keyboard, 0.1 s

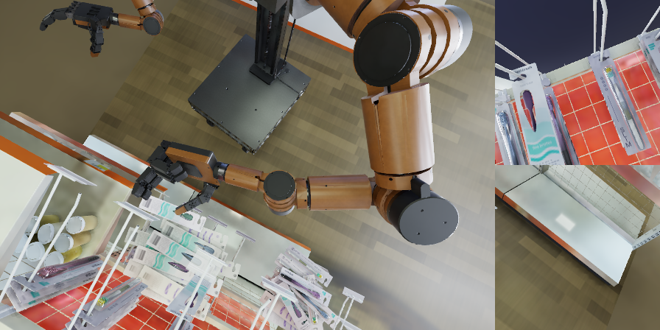R -716 885 693, -32 71 -63, 87 -5 -50, 150, tips -94 -46 167, -185 -207 114, -161 -231 111, -37 -90 44, -19 -109 35. L -220 617 8, -41 -1 -91, -85 -36 39, 85, tips -95 67 155, -127 155 153, -104 175 151, -37 91 43, -18 109 35. Base. Head 24 29. Camera 1605, 0 98 18, 100 0 0

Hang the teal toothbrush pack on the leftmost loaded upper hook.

L> a10 f1 s22 i4 q6 j2 x1
